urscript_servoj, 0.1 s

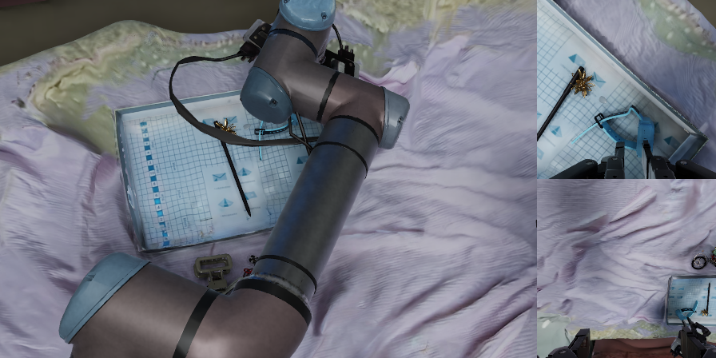R joints 45 -127 111 -94 -69 -40, 375 -333 456, 48 2 -88, 0 100 2, 88. L joints 54 -36 49 -102 -86 103, 752 -73 102, 1 7 -100, 67 -74 -4, 20. Camera 126 94 1396, 36 -8 -93, -21 -98 0
servoj([0.7897, -2.2162, 1.9399, -1.6455, -1.2107, -0.7031]) # right
rq_move(0) # right
servoj([0.9495, -0.6238, 0.8623, -1.7785, -1.5024, 1.7958]) # left
rq_move(197) # left

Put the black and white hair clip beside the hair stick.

servoj([0.9445, -0.6526, 0.9167, -1.7950, -1.5018, 1.7835]) # left
rq_move(196) # left
